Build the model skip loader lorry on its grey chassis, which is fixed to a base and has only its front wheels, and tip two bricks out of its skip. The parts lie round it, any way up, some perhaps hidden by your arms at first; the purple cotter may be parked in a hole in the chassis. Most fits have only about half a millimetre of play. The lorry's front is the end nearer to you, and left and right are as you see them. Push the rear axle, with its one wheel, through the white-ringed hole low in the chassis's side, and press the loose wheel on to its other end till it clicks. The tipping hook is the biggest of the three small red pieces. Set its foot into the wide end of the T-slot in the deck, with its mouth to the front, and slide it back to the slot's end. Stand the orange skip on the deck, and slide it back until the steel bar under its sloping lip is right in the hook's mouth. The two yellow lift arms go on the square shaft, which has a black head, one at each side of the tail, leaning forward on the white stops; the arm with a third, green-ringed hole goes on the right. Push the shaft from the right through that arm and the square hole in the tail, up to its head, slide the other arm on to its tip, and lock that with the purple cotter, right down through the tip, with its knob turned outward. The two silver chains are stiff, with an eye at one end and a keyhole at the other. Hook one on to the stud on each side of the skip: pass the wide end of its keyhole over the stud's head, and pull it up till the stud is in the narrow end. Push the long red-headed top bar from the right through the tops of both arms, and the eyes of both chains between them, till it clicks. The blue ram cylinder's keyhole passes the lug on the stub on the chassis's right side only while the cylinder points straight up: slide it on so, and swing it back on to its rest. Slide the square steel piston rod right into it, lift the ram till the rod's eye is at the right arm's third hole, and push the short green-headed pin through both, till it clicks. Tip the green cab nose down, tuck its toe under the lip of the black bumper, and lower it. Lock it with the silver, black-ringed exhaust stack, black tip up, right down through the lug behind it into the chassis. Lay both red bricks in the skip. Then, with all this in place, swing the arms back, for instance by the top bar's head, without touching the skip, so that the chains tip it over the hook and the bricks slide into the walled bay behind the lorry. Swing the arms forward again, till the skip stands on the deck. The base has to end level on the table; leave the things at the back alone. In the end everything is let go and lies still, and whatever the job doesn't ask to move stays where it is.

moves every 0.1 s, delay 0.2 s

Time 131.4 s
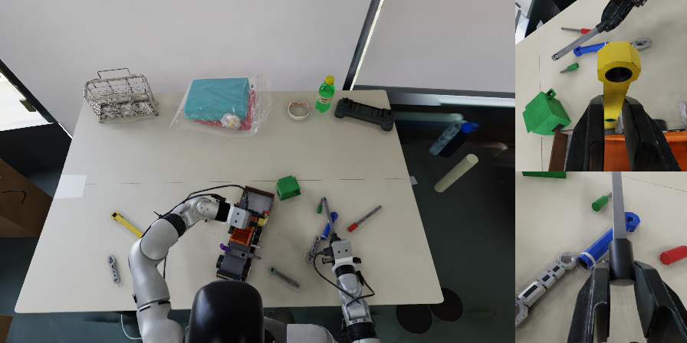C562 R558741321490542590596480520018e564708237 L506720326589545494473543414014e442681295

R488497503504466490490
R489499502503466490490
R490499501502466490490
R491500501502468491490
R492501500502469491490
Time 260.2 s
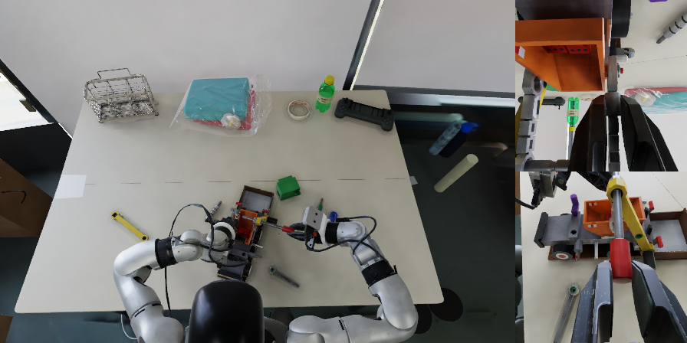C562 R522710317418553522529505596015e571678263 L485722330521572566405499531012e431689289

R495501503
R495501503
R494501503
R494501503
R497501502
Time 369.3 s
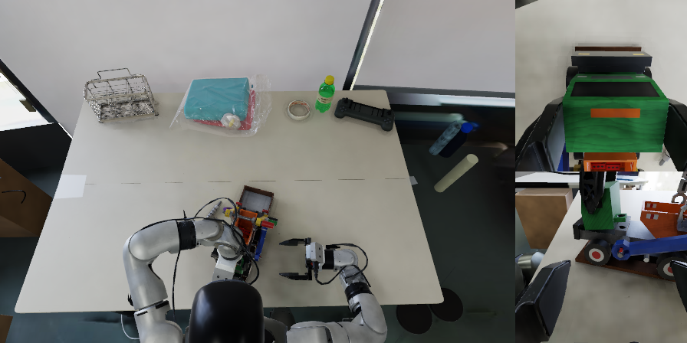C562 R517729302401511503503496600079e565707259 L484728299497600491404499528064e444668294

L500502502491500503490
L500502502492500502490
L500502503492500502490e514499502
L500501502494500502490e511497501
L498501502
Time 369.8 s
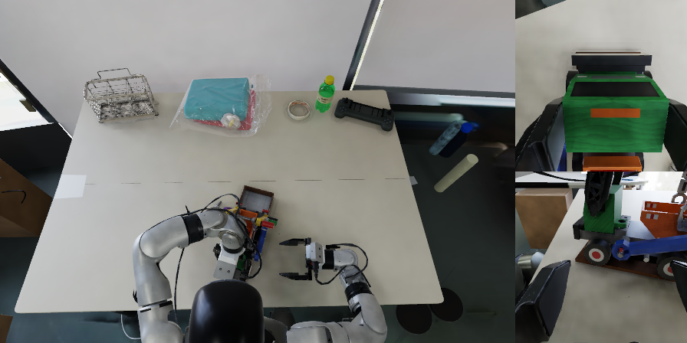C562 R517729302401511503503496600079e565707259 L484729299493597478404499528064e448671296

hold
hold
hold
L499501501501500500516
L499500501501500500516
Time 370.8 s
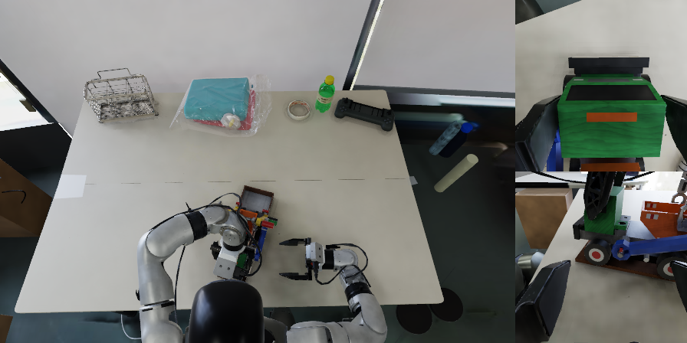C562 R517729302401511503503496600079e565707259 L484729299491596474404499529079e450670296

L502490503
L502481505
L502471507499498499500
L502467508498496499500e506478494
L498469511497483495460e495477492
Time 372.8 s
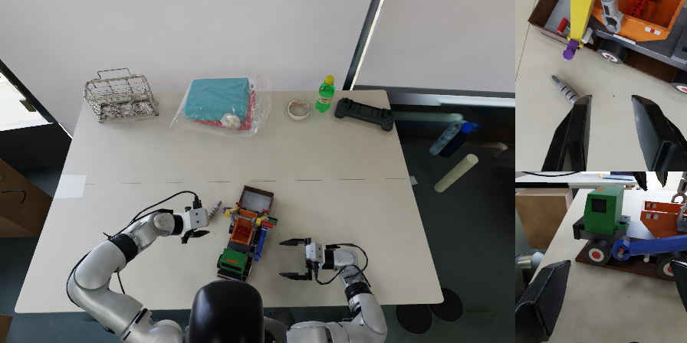C562 R517729302401511503503496600079e565707259 L466726325558576530528516405032e421666277

L488528519496460489500
L491525517497468491500
L494513513500481495500
L497503508501491497500
L499498504501498499500
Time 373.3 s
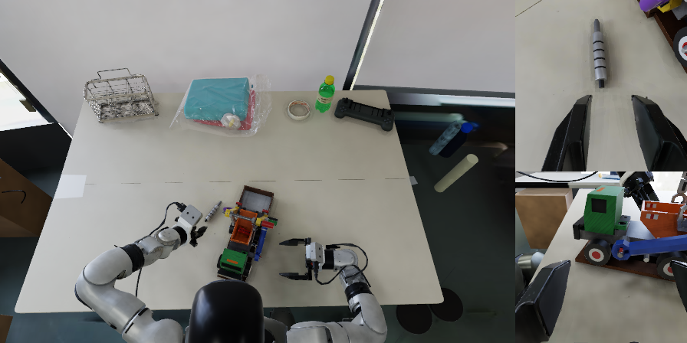C562 R517729302401511503503496600079e565707259 L460741333540572557580502441032e420675279

hold
hold
hold
hold
L503505505
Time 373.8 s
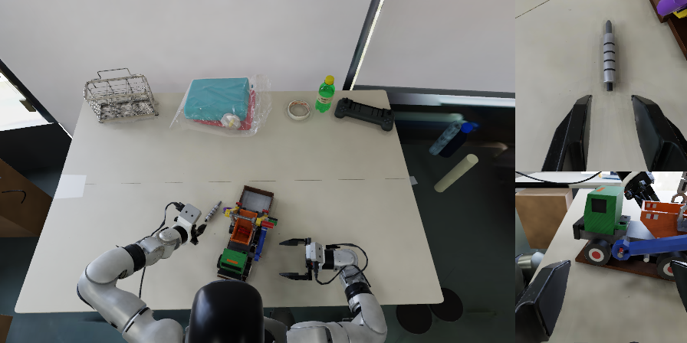C562 R517729302401511503503496600079e565707259 L460741334538571559583501445032e420677280

L506509509
L504508508
L502506509
L503506509
L504507508
L502505507500499499500e501510501
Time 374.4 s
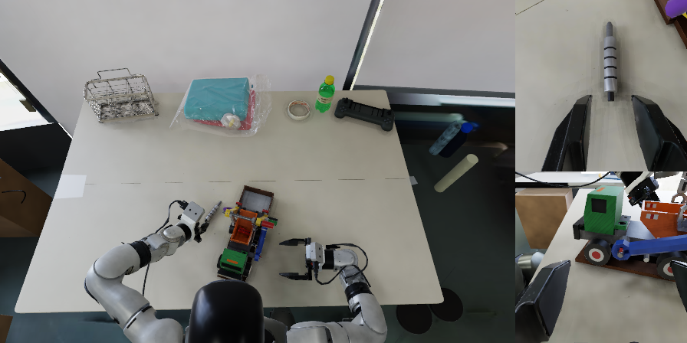C562 R517729302401511503503496600079e565707259 L462744337538571559583501444032e422679283

L501504506e500510500
L502503506
L503502507
L503505506
L501504504
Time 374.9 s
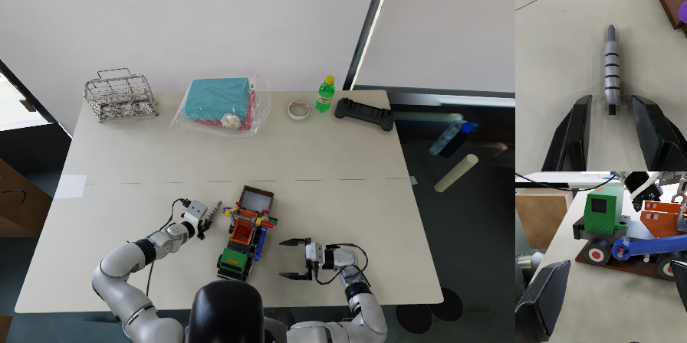C562 R517729302401511503503496600079e565707259 L463747340539571559584500446032e424683284

L499501502501500501467
L499499501501500501468
L500500500501500500482
L500500500501500500489
L500499500501500500489
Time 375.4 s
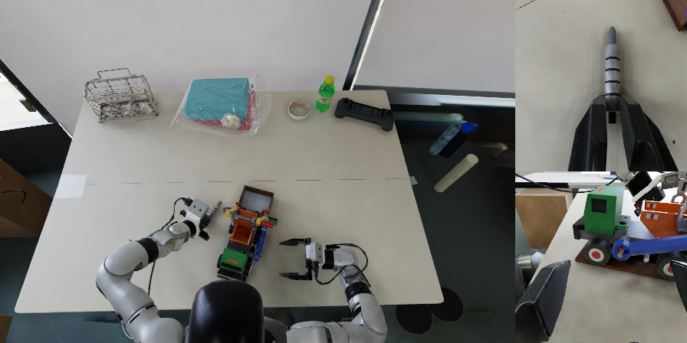C562 R517729302401511503503496600079e565707259 L464748341539571559584500445012e425684285

L499500500500501501489
hold
hold
hold
hold
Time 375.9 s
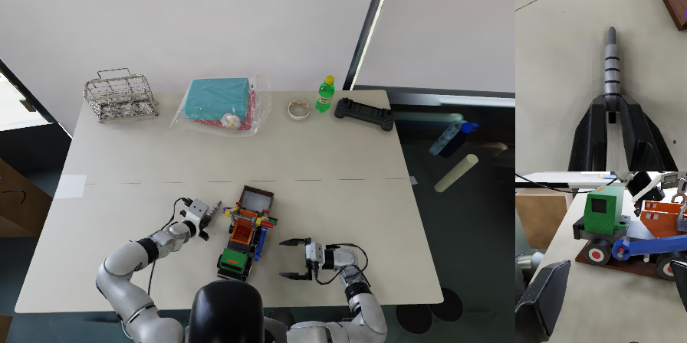C562 R517729302401511503503496600079e565707259 L464748341538571559584500445011e425684285

L500487500
L500476500
L504460495505505499490
L508451491509510498490
L512439487518519497490
L517433483524525497490e479485470
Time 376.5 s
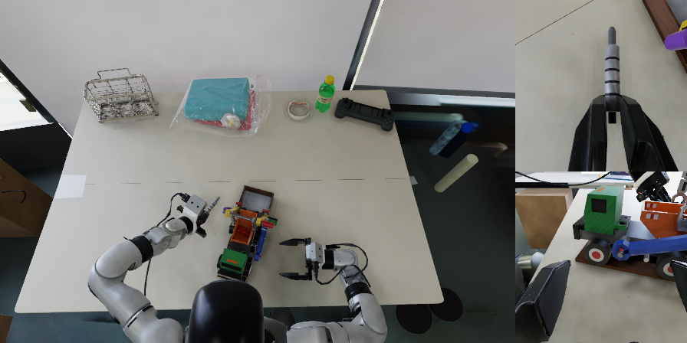C562 R517729302401511503503496600079e565707259 L463738341539568561582503443011e422678282

L521430480531532497490e480492468
L525426479536537498490
L526430478540541499490
L524436477541541500490
L521445477541541502490
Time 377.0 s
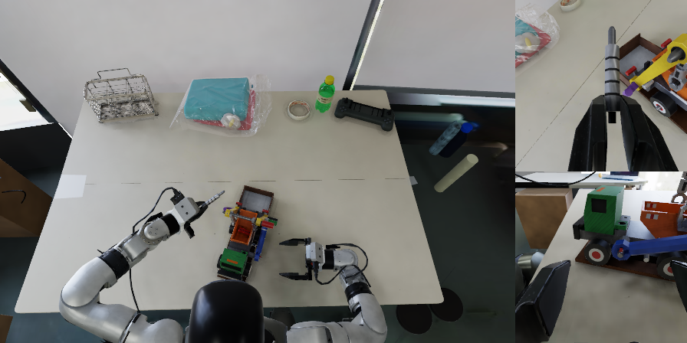C562 R517729302401511503503496600079e565707259 L468709335567541562554530422011e415672270

L517451478541539503490
L516460477542539505490
L513466478543537506490
L511474479543535508490
L509479480543533510490
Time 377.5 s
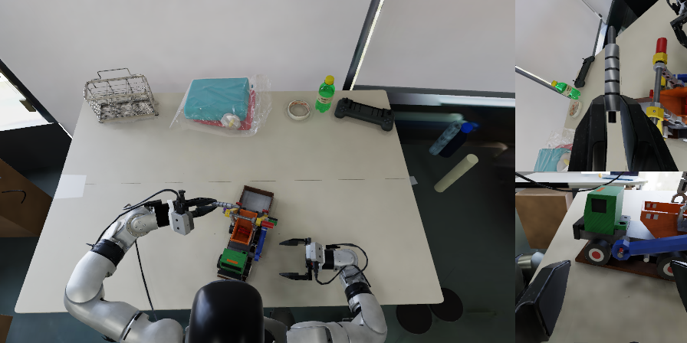C562 R517729302401511503503496600079e565707259 L478688326595519527503578437011e417673274

L509485480545530512490
L508491481546528513490e526502524
L506498485538522513490e520503517
L505498490531516509490
L502500494520509506490
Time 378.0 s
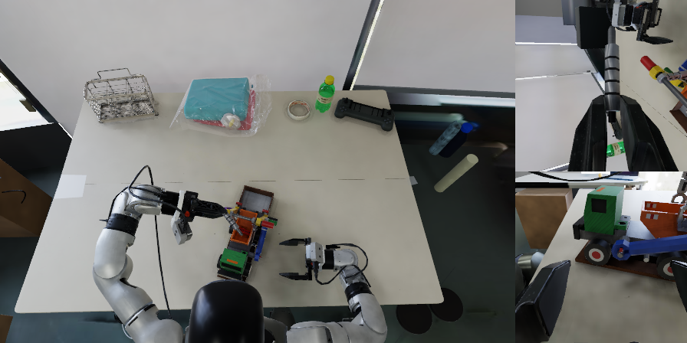C562 R517729302401511503503496600079e565707259 L484682317594534493466594504011e427675286

L502500495513506503490
L502499496509504502490
L503500495508505502490
L503500494508505502490
L504500494508505501490
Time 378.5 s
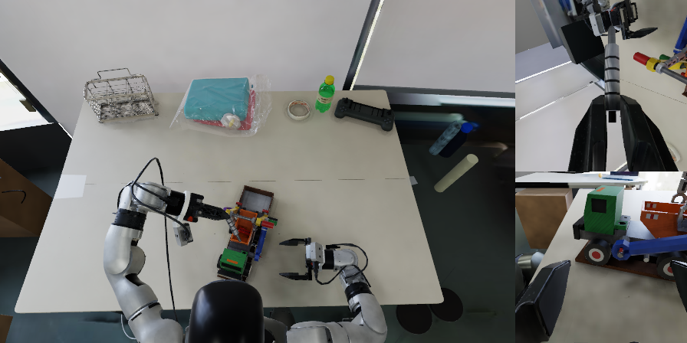C562 R517729302401511503503496600079e565707259 L485683316588546492459585533011e430676289

L506504491518508505490
L509512488528511511490
L509514487531511513490
L508514489530509512490
L506516491527507510490
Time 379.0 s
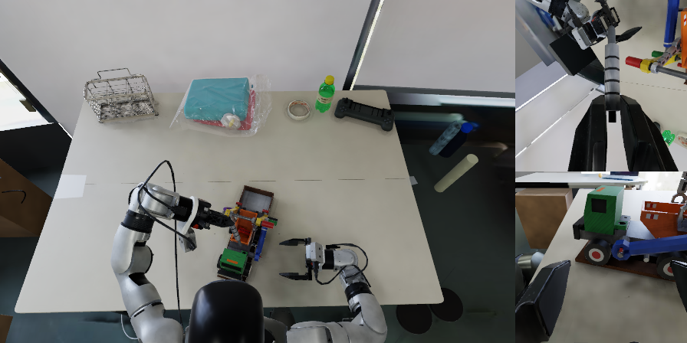C562 R517729302401511503503496600079e565707259 L487687313582558496455568557011e432680291

L506517492524506509490
L506519493523504509490
L506521492523503509490
L506525492522502509490e497517496
L506528493522502508490e497518495
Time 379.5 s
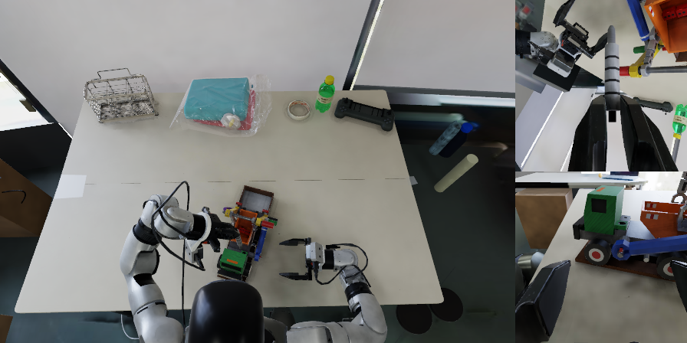C562 R517729302401511503503496600079e565707259 L490695310570570513452533581011e434687291

L506535496519501507490
L506538495516501505490
L504532497510501503490
L501526500506501502490
L500514501503501501490e499510495
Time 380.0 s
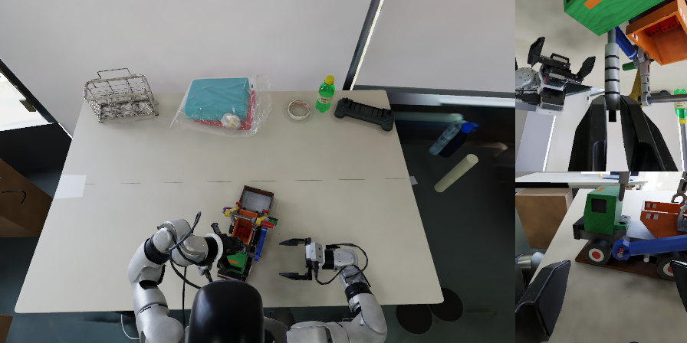C562 R517729302401511503503496600079e565707259 L493709308563571531451505587011e435698288

L500507499e497502497
L500502499
L502501496
L502501496
L502501496
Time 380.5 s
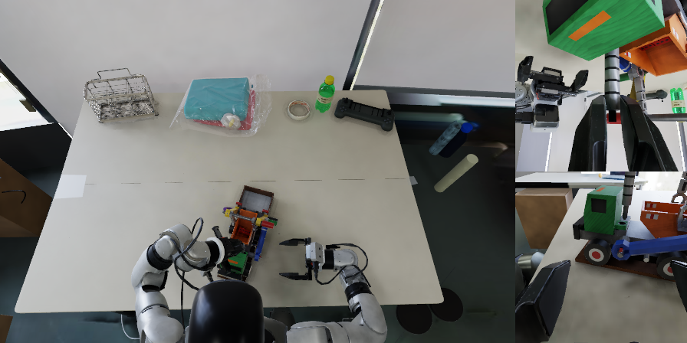C562 R517729302401511503503496600079e565707259 L492714309561571535451500587011e435703286

L501501496
L501501497
L501501498
L500501498
hold
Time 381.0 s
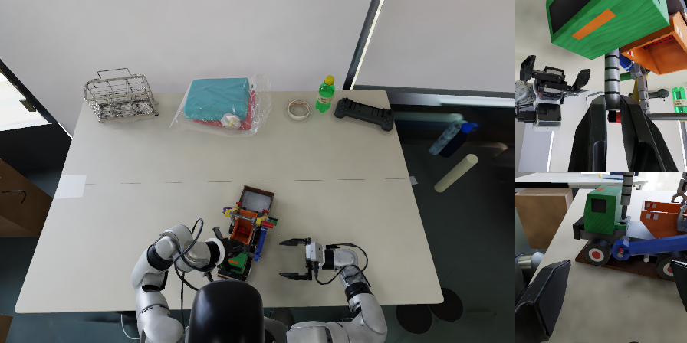C562 R517729302401511503503496600079e565707259 L493714308562571534451500587011e436703286

hold
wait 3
L500501501
L501502501
L501503501
L500503502
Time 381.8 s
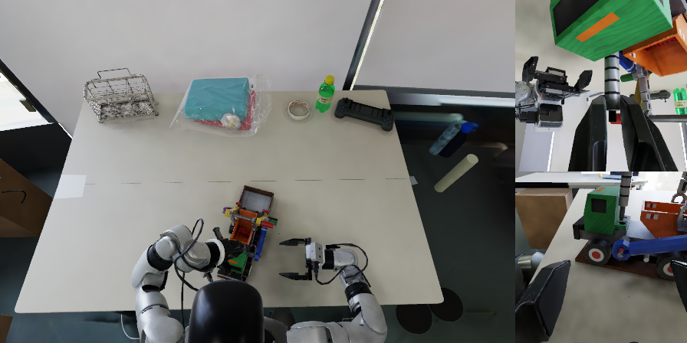C562 R517729302401511503503496600079e565707259 L493714308562571533452501588011e435703286

L499504503e496498499
L499503503e494497499
L499504503
L499505503
L499505502
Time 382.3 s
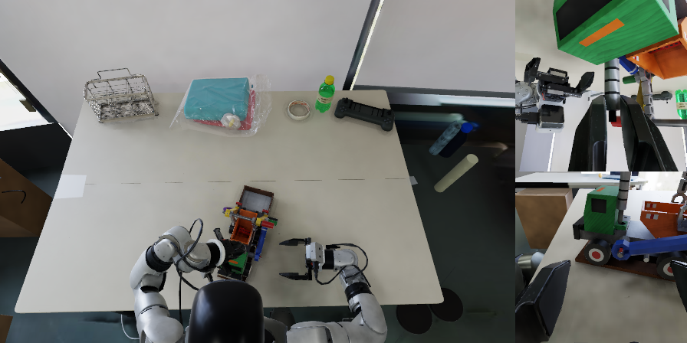C562 R517729302401511503503496600079e565707259 L493715308563571533452502588011e435703286

L500505501
L499504501e496498499
L499502501e495496499
hold
hold
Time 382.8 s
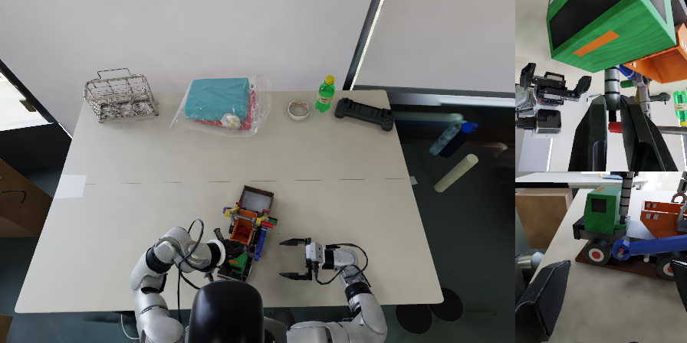C562 R517729302401511503503496600079e565707259 L493717308562571533452501587011e435704285

hold
hold
L501502500
L500504500
L500506500
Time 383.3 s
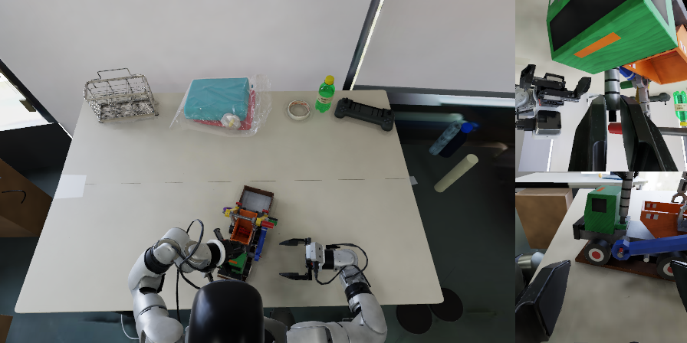C562 R517729302401511503503496600079e565707259 L493717308562571533452501588011e434703285

L500506500e496500497
L500505500e493497498
L500504500
L500505500
L500505500
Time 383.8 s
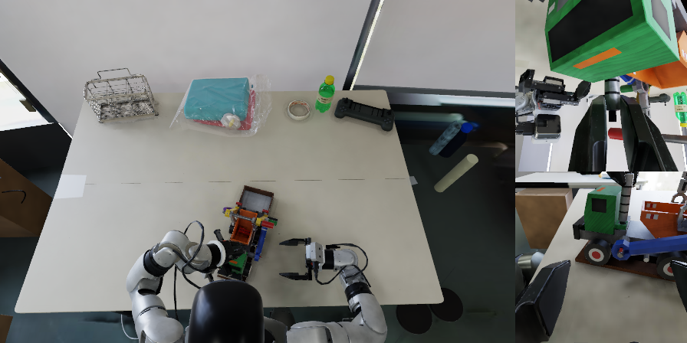C562 R517729302401511503503496600079e565707259 L493719308562571534452501588011e433704284

L500503500e496498499
L500502500e496496499
L500502499
L500502500
L500502500
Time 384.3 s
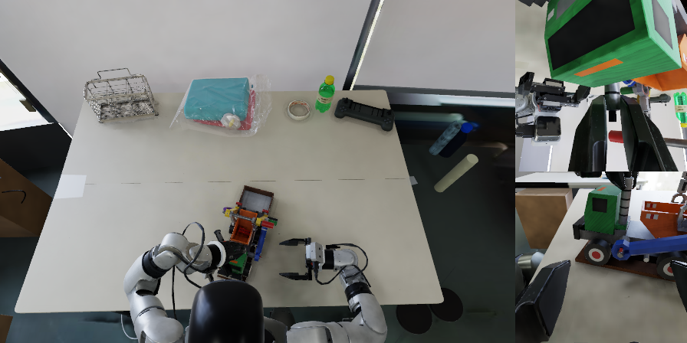C562 R517729302401511503503496600079e565707259 L493720308562571534452501588011e431704283

hold
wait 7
L500502499499500500514
L500502499499500500513
L499501500499500501510
L499499502
